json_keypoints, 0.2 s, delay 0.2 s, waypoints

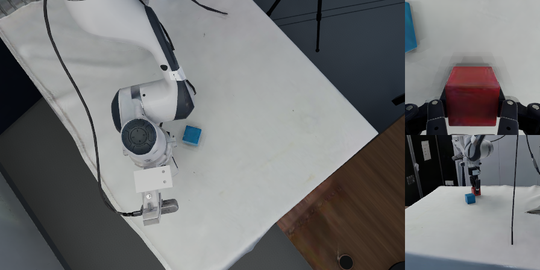R 559 -274 32, 0 0 -100, 58 -82 0, 51. Camera 724 -242 934, -15 12 -98, 63 78 0
{"arm": {"points": [558.9, -273.2, 151.5, 538.6, -244.8, 31.4, 579.4, -302.6, 31.7]}}

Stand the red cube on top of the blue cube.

{"arm": {"points": [558.3, -256.6, 203.3, 549.5, -244.4, 83.3, 566.8, -269.3, 83.3]}}
